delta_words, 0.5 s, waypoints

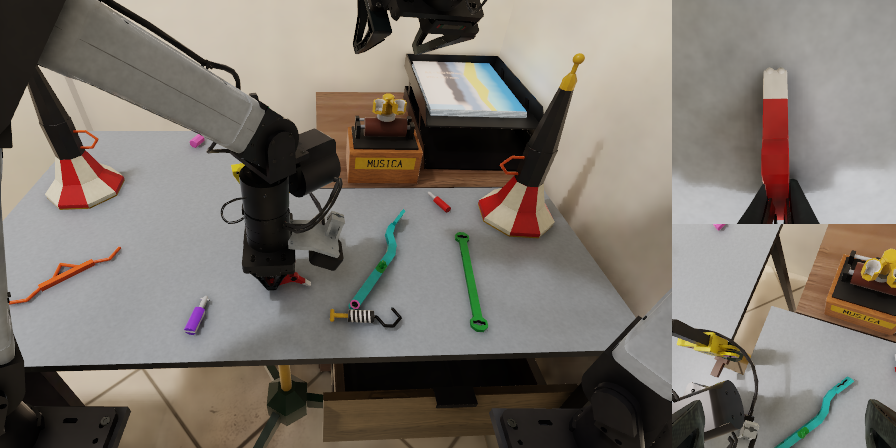R 67 148 488, -35 77 54, 91 13 40, 79. L -83 459 394, -3 100 1, 10 2 -99, 8. Camera 465, 2 66 75, 100 -3 0

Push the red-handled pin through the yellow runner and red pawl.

R right 0 tipaway 0 open 1 L right 4 up 14 away 3 tipaway 1 tipright 1 open 23
